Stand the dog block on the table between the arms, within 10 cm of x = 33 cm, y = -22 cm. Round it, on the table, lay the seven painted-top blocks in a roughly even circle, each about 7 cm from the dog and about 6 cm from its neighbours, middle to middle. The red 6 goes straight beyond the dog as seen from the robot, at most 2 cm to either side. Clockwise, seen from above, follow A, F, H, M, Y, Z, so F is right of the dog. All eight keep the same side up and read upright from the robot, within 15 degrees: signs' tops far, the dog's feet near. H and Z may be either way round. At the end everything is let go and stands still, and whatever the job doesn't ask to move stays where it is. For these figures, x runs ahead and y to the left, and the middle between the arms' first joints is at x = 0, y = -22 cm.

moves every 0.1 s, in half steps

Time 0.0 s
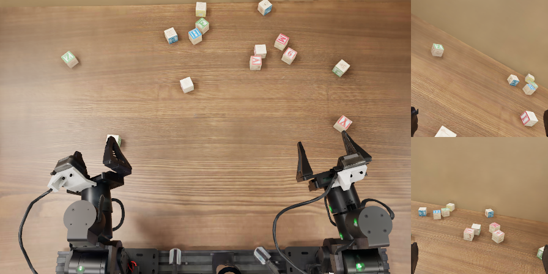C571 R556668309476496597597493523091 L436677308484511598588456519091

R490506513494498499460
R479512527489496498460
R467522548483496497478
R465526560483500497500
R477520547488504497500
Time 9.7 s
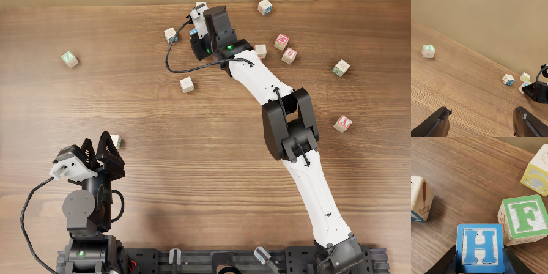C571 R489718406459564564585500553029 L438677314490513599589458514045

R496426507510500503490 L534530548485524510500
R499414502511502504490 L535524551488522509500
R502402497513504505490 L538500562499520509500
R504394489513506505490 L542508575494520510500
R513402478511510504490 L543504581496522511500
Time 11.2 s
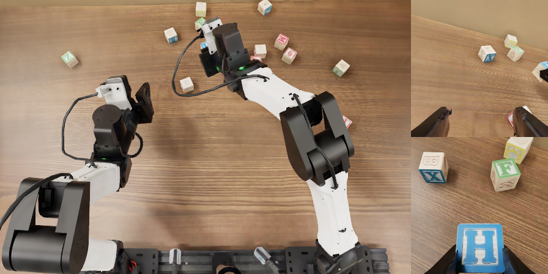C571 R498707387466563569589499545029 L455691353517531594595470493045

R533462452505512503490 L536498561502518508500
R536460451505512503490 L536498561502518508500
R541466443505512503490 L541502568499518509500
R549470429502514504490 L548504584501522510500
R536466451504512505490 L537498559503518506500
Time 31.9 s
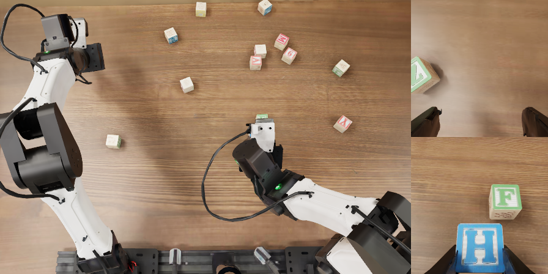C571 R528710323499564577600498504029 L415705381491582556599500515059

R485512514 L442496508493442500500
R489518510 L447494508494442499500
R493524505 L450494506494442499500
R497528501 L455494506496446500500
R499528497 L458494508499450502500
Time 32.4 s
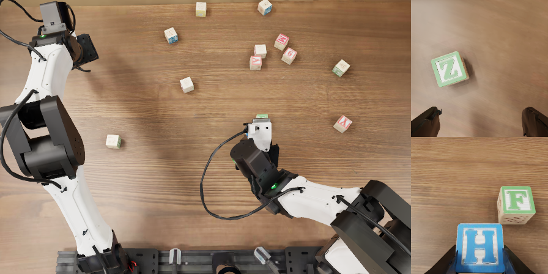C571 R526713325497563578600500504029 L407705382478586545590500543059

R501526498 L463494504499456502500
R501524498 L466494503499460502500
R501524498 L466494503499460502500
R502526497 L466494503499460502500
R501520498 L473494503499470502500
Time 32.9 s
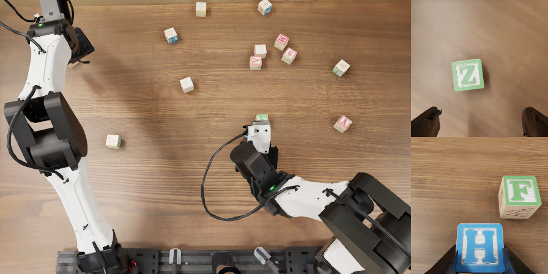C571 R526716325497563578600499504029 L403705383472588537580500561059

R501514498 L478494501502478504500
R498508499 L484494500501486505500
R498508499 L485494498501488505500
R500506500 L485494498501490505500
R500508500 L486496496500492504500
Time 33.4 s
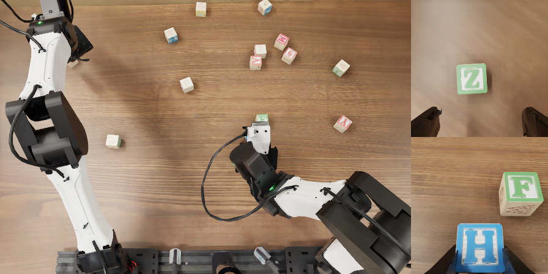C571 R526717325497563577600499504029 L402705384470588536576500565059

R500506500 L490498497500494504500
R500504500 L494498499
L497500498
hold
hold
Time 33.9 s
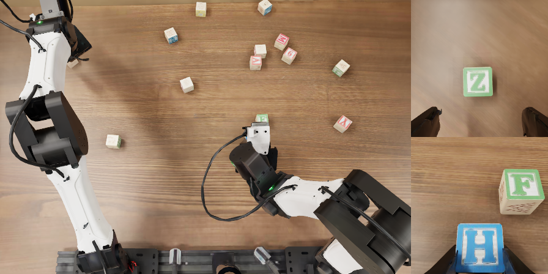C571 R526718325498564577600499504029 L401704384467588535574501567059

hold
hold
R499500502500500500531
R499500502500500500531
R500500500500500500524
hold
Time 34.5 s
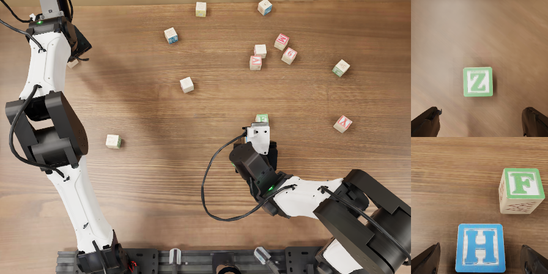C571 R526718324498564577600499504059 L401704383467588535574501567059

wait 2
R495480504505500503500 L494506499
R493462508508500507500 L487512499500498500500
R489438510512500512500 L484518500
R487420514514498515500 L481520501500496500500
R494418526509490512500 L481520501
R499424537502482508500 L480516502
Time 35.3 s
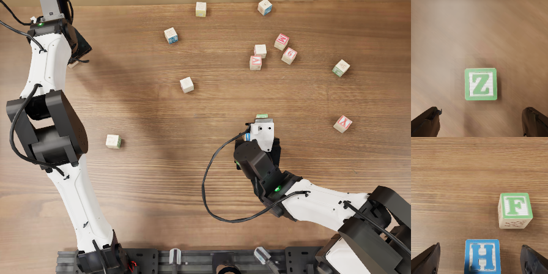C571 R526709326494560579600503504059 L400708383467588534574502567059

R510438559498474503500 L482514503
R511448572496468502500 L484514504
R518466576496464500500 L486512504
R519476574496462500500 L486510504502496501500
R519486571497462498500 L486506504
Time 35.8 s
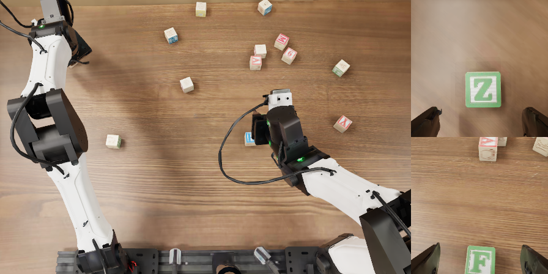C571 R535703340487563576599505513059 L399711384467588533574502568059

R518492568495464497500 L485504505
R520490569495464497500 L484502507
R524486574498466499500 L484500507504496500500
R510484554502470501500 L484498507504496500500
R513486554500470500500 L483498506504496500500
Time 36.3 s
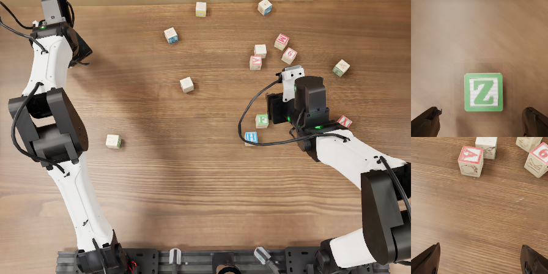C571 R543705352479568571597505524059 L399712384467589533573502568059

R518488559498468499500 L484498507504496500500
R525484568501472498500 L484500507504496500500
R527482569501468498500 L484502507504496500500
R527484569499464497500 L484502507504496500500
R530482571501462498500 L483502509506496501500
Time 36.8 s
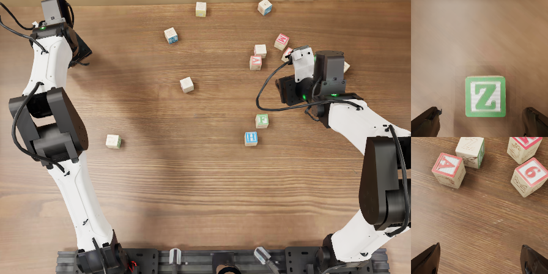C571 R551706364472573562593505535059 L398714384467589533573502568059

R528480567502460497500 L484502511506496501500
R519480558504460498500 L485504510
R516480551504460498500 L484506507
R513480545504462498500 L484506507
R514480543505462496500 L483502509
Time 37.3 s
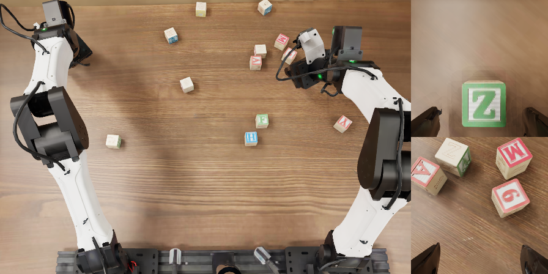C571 R557707374464578551586505551059 L398716385467589533573502568059

R512480539506462497500 L485502510
R512482535506462497500 L484502511
R511484532505464496500 L485502510
R511484532505464496500 L485502510
R511482532506466497500 L485502510
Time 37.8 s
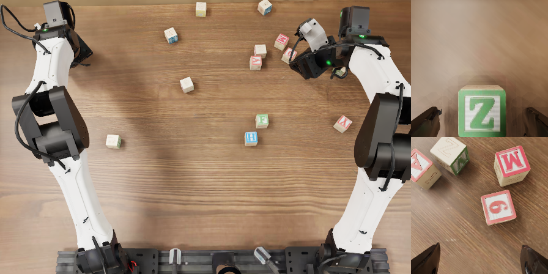C571 R560707379460582540575505566059 L397717386467588533573502568059

R513482529508470498500 L485500510
R511484525508472498500 L486500508
R510486522507474500500 L486500508
R509486524507476500500 L485500510
R510488522506476501500 L485500510504498500500
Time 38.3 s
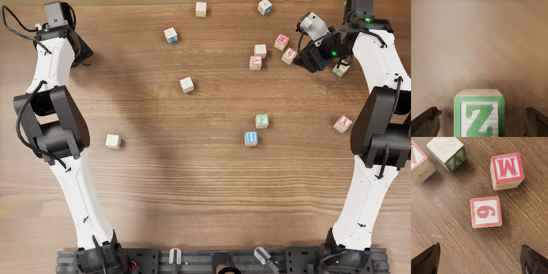C571 R562706382458584533566503575059 L397719387467588533573502568059

R508488518508482502500 L486498508
R505488512507486504500 L487496506
R501486505506490506500 L488494505
R500486507506492506500 L488496505
R500488507505494507500 L488496505
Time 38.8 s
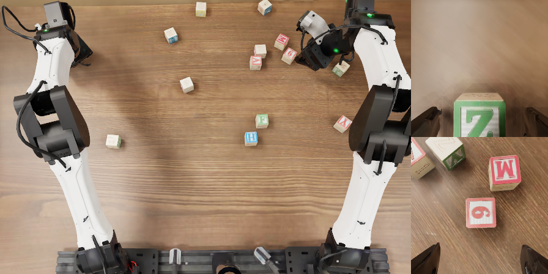C571 R563706383458585532562501578059 L396719387467588533573502569059

R500488507505494507500 L491496504
R501492503503496506500 L495498504
R499496502
R499498502
hold
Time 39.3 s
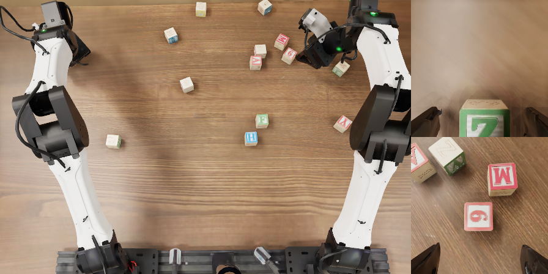C571 R563705384454583533560502580059 L395718388466588534572501569059

hold
hold
hold
R501500498500500500496 L502500501500502500460
L502498501500502500460
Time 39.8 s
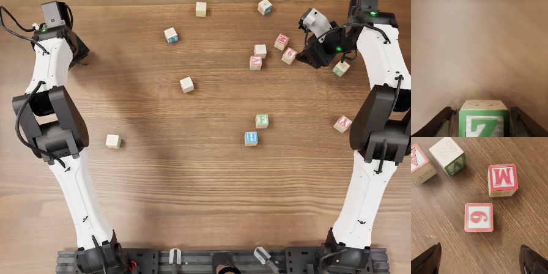C571 R563705384454583533560502580057 L395719388466588534572501569034

L503500499500500500462
L501500498500500500471
L501500498500500500471
L501500498500500500471
L500482504500502500490
L496466511
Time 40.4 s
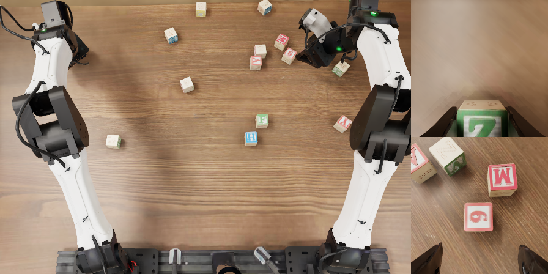C571 R563705384454583533560502580056 L395717388466588534572501569030

L497440512500508500490
L498428511499514502490
L517434498499520502490
L536442491501522503490
L561454475499522502490
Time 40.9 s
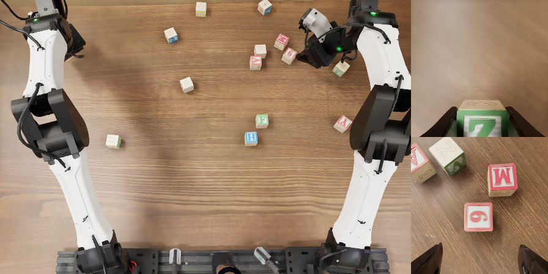C571 R563705384454583533560502580056 L397711388469589534577502564030

L576442473502522501490
L570436483506518501490
R496504500 L575444483508518502490
R488508500 L575460475506516501490
R486510501 L582470462502514501490
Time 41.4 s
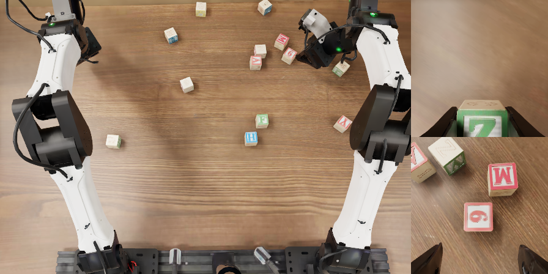C571 R563706384454582533560502580056 L410707384473588538583501556030

R484508500500498500500 L567468472502512501490
R484506500 L568464475503510502490
R483506502 L572462473506510501490
R478510501 L579464465505510503490
R478508501 L563464472505506503490
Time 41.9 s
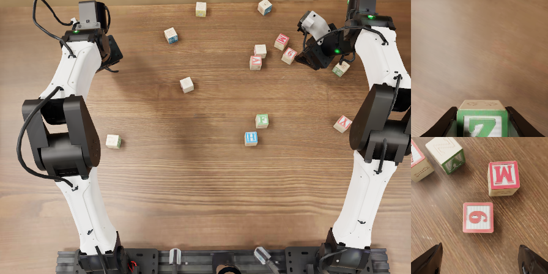C571 R562707384454582533560501580056 L426707380477589540588501547030

R478508501 L563464472505506503490
R482510503 L565468468505504503490
R483512502 L571468463505506503490
R483514502 L558466472505504503490
R484516500 L559466470506504501490
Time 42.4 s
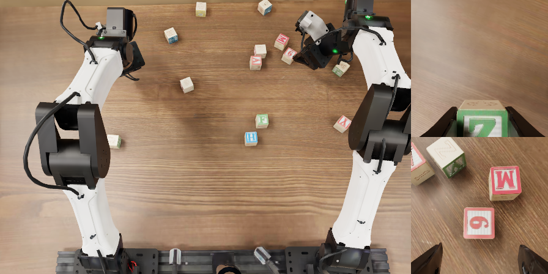C571 R561707385454582534559500581056 L441706375480589541591501541030

R483518502496500500500 L563468467505504503490
R483520502 L571472463505504503490
R483520502 L557470471507504504490
R483522502 L558470469508504502490
R484522504 L559470467507504504490
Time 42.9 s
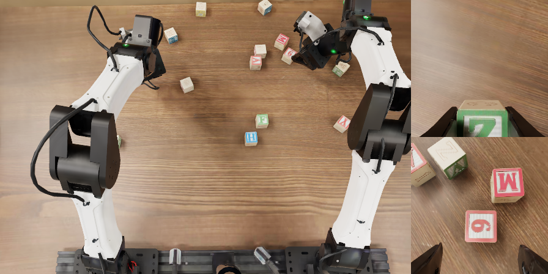C571 R560708385454582534559500581056 L455706370483589542593501535030

R485524503 L566470462505504503490
R485524503494500499500 L555470470505504503490
R486524501494502499500 L556472468505504503490
R485522503 L557474462505504503490
R485516505 L564476459505504503490
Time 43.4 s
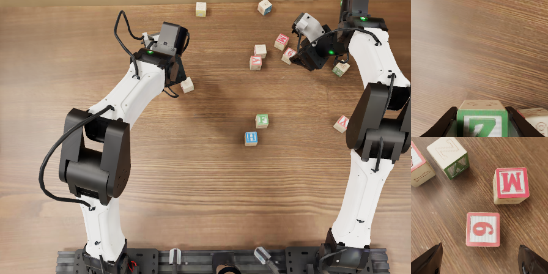C571 R560710385453582533558501581056 L469706366485588544596501529030

R487516506 L551474465
R487518506 L552474466503504502490
R489518507 L555474462503504502490
R488518509 L563474460503506502490
R486518508 L574474460505508503490
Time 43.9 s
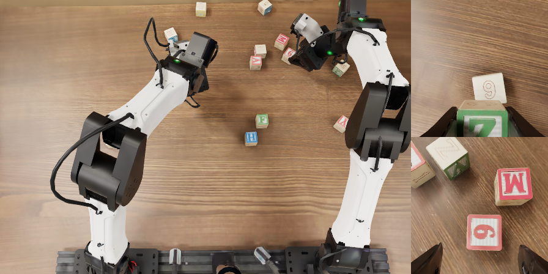C571 R559711385453582533558501581056 L484706360489589545597501522030

R486520508 L574474460505510503490
R487518506 L551474472505506503490
R487520506 L545478478506506501490
R486522508 L548482482506510501490
R486524508 L547490483506512501490
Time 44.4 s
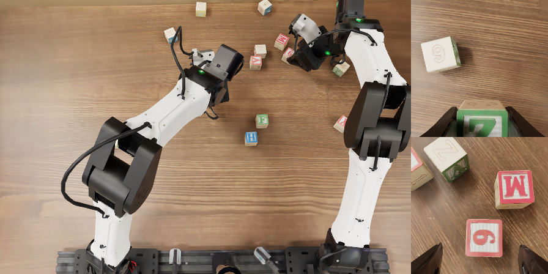C571 R558712386453582533558501581056 L497706354493589546599501514030

R486524508 L550498485506514501490
R488520509 L537510489505516503490
R489518510 L525524489502518504490
R489520510 L511536485499516506490
R488520512 L501550478494514510490
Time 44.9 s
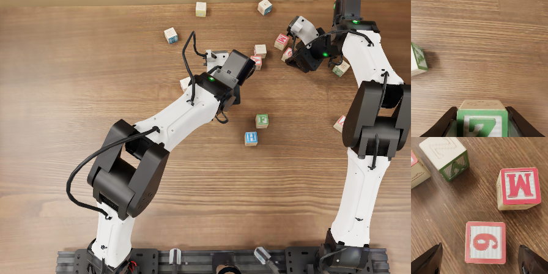C571 R558715386453582532558502581056 L504706355499586551600498506030

R488520512 L498554476492510509490
R487516514 L497550477493508508490
R489514515 L496544479494506506490
R489512515 L495540481494506506490
R488508516 L495538481494506506490
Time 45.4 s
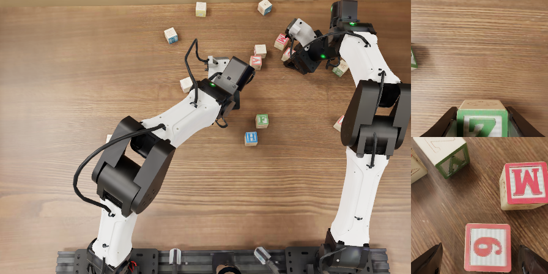C571 R557717386453583531558502581056 L504712354499586551600498504030

R488506516 L495538481493504508490
R490508517 L493538480493504508490
R490508517 L495536481494504506490
R490504517 L495530481495504504490
R491502516 L493524480494504506490
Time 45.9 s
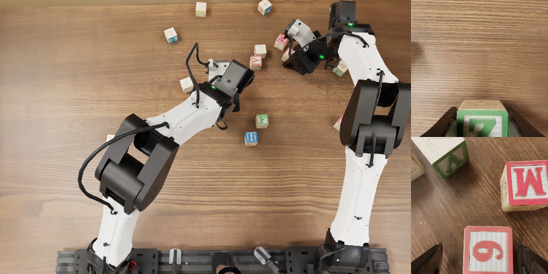C571 R557719386453583531558503581056 L505716354499586550600499504030

R491500516 L493522480494504506490
R491500516 L494520483494504506490
R491500516 L494520483494504506490
R493502512 L495520481494504506490
R496502507 L496516484497504505490
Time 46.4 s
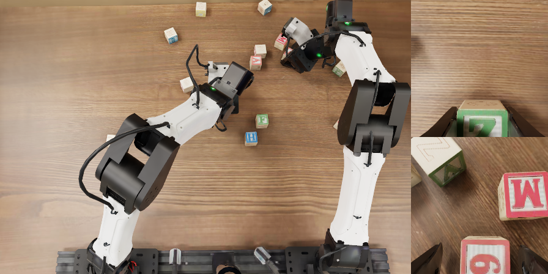C571 R555719388454583532559502581056 L504717353498587549600500503030

L497510489
L500502496
hold
hold
hold
hold
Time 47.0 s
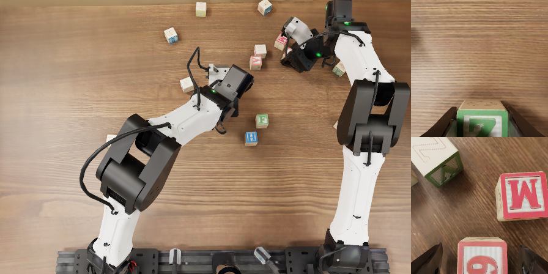C571 R555719388455583532559501580056 L504719352498588548600501501030

R500500500500500500460 L500498500500500500531
R500500500500500500460 L497498501500498500531
R500500500500500500466 L499498502500498500524
R500500500500500500472
R500498500500500500472
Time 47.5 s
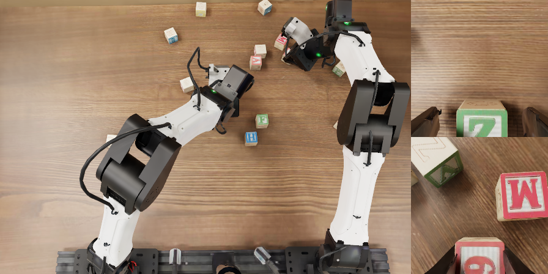C571 R555719388455583532559501580029 L504719352498588548600501501059

R500498500500500500472
R500484507 L501478503504498498500
R499468513 L501460505506500497500
R498450511 L503434506511500493500
R499438506 L506408510515498490500
R488438493500492500490 L493394505511500490500
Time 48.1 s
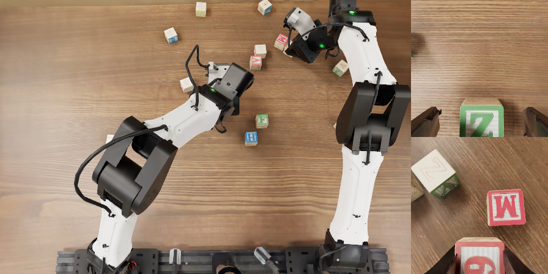C571 R556711390455583532559502580029 L504714352499587550600500501059

R477442484500484500490 L479398500502500492500
R459456471502476501490 L457420494497502494500
R447468464506470501490 L444434493495504493500
R455478466503474502490 L453448498498504492500
R451474457503476502490 L443466483495504493500
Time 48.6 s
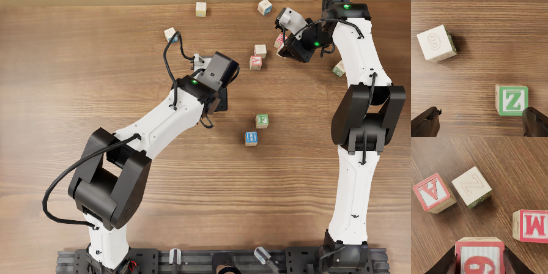C571 R549708387452584525551503586029 L496704350499588547600500502059

R448464454505478503490 L437484473491506495500
R442460445505476503490 L422488466491506495500
R453454458510480503490 L443480478496506495500
R452454460510482503490 L446478478497506494500
R449458452507482504490 L442482473494508494500
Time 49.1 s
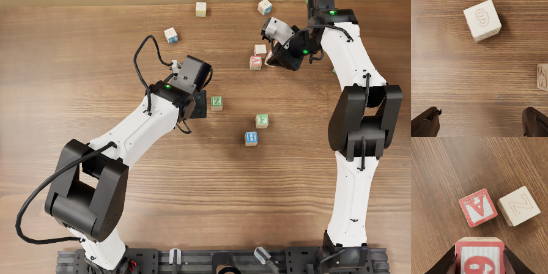C571 R540707379450584519541504591029 L482705343500591540600500501059

R441464442505480503490 L426486468493506496500
R450464455507482504490 L444484477496506495500
R454464457507480504490 L445484475496508495500
R455466455507480504490 L439488469494508494500
R453468449507478504490 L428490465491508495500
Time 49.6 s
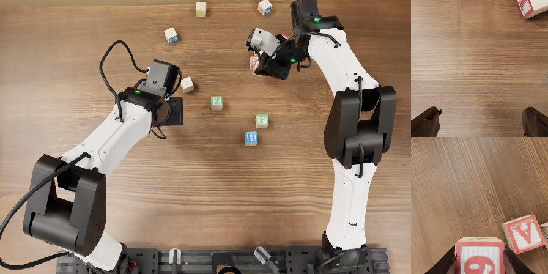C571 R530707371448584514532504595029 L467705338500594535600500501059

R445468447507474504490 L425488465491508495500
R444470446506472506490 L427488466490510497500
R460472458506476506490 L449488472493510496500
R464478458504476505490 L454490475493510496500
R466482455504472505490 L452490474491510495500
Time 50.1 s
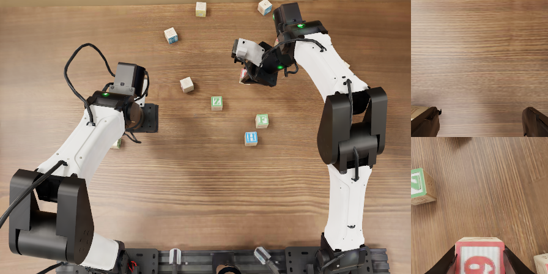C571 R521707365446584507518503598029 L453706332499596526600501499059

R466492452504468505490 L448490474489508496500
R466500455504466505490 L451490476490510494500
R476508463502468504490 L462486482491510495500
R484518468500472504490 L467484490491510495500
R491526476500480504490 L473482495493508496500
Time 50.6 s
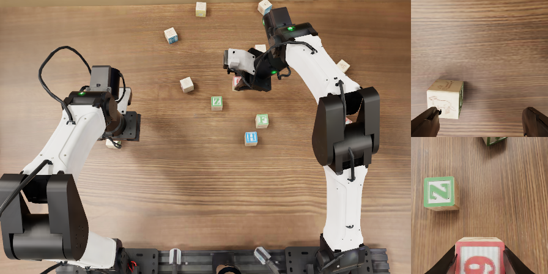C571 R516709360445584500502501600029 L443707325499599514600501497059

R493528484500486504490 L475482506493508496500
R494526483498490503490 L476486509493506496500
R494530483496492502490 L474488508491506495500
R496534479494494503490 L475488506493506496500
R495536476494494503490 L481488509495506497500
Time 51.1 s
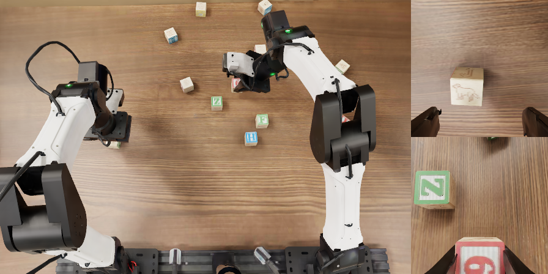C571 R516713361445583500500499600029 L437706323499600505600502494059

R496534475494494503490 L485488510495504497500
R496530475494494503490 L483488509497504498500
R496530475494494503490 L481488509497502498500
R496530475494494503490 L479488508497502498500
R496526475492494502490 L484490511
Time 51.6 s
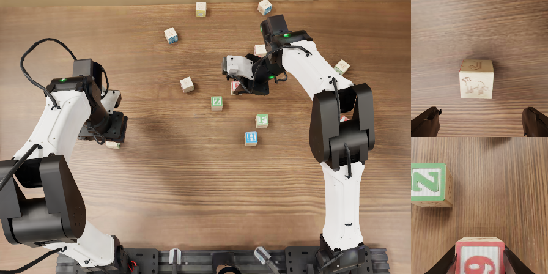C571 R516716361445583500499499600029 L435706322499600498600501492059

R496522475492494502490 L487490514
R498516476494494503490 L492488514
R497512477495494501490 L492488514
R497510477495496501490 L495488513
R497510477494496503490 L493488512
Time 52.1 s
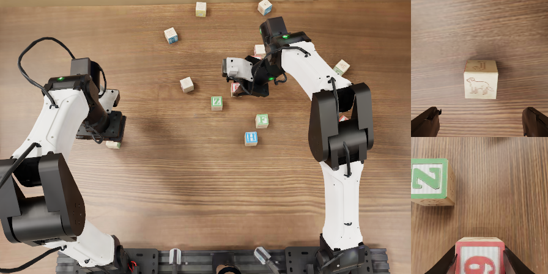C571 R516718360445583498499501600029 L434706323499600499600501491059

R498508480496496502490 L497492510
R497502489 L499496506
R499498495
R499496497
R499496497
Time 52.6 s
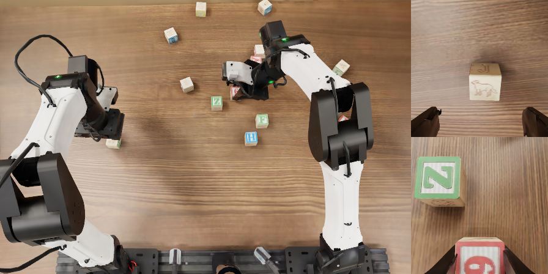C571 R515719358444582496497502600029 L433705324499600500600501492059

hold
hold
hold
hold
hold
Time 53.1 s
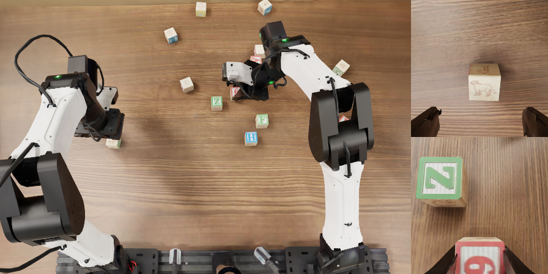C571 R515719357443582496497502600029 L433705324500600500600500492059

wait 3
R501496503
R501496503
R501496503
R501496505
R502496504
R500496504
R500496504
R500496504500500500531
R500496504500500500531
R501496505502500501524
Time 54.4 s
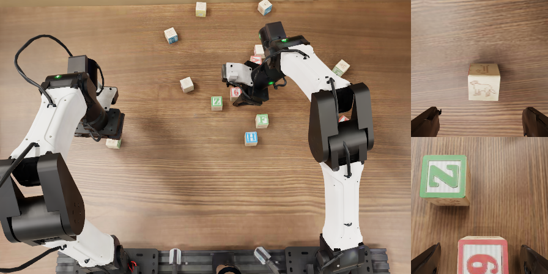C571 R516719357444583496497503600059 L433705324500600500600500492059

R499496509
R499496506
R499496506
R498478508505500503500
R498460508508500502500
R497438510511500504500
R496416514518500506500
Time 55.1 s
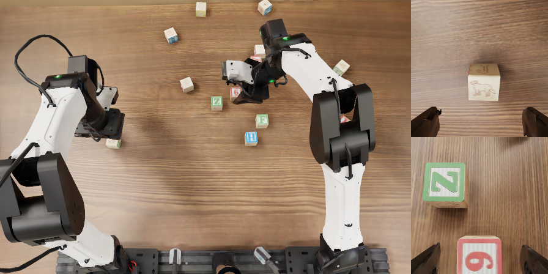C571 R515715358444583498497500600059 L433705324500600500600500492059

R509410512515508497500
R525418505509514489500
R551444495502522480500
R573468490501526475500
R590490481498524476500
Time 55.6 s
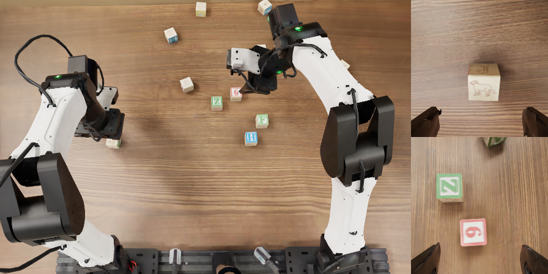C571 R521700358450586508503493600059 L433705324500600500600500492059

R605510471493524477500
R608522466490522478500
R603524463489520480500
R598522463491518481500
R598518463492516482500
